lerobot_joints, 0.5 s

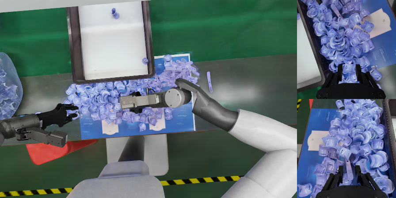R joints 67 56 -96 -114 42 20 33, 294 -22 106, -4 72 -70, 100 6 1, 25. L joints -65 92 86 -129 -13 -1 -50, 278 191 150, 13 -53 -84, -86 36 -36, 28. Camera 305 -104 774, 0 -1 -100, -8 -100 1
{"right_j1.pos": 66.8, "right_j2.pos": 56.2, "right_j3.pos": -95.8, "right_j4.pos": -113.6, "right_j5.pos": 42.5, "right_j6.pos": 20.2, "right_j7.pos": 32.7, "right_grip.pos": 35, "left_j1.pos": -65.3, "left_j2.pos": 91.6, "left_j3.pos": 85.5, "left_j4.pos": -128.9, "left_j5.pos": -13.2, "left_j6.pos": -0.7, "left_j7.pos": -50.1, "left_grip.pos": 39}

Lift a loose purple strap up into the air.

{"right_j1.pos": 65.7, "right_j2.pos": 54.1, "right_j3.pos": -98.5, "right_j4.pos": -105.3, "right_j5.pos": 37.7, "right_j6.pos": 12.0, "right_j7.pos": 38.6, "right_grip.pos": 36, "left_j1.pos": -65.3, "left_j2.pos": 91.6, "left_j3.pos": 85.6, "left_j4.pos": -128.9, "left_j5.pos": -13.2, "left_j6.pos": -0.6, "left_j7.pos": -50.1, "left_grip.pos": 38}
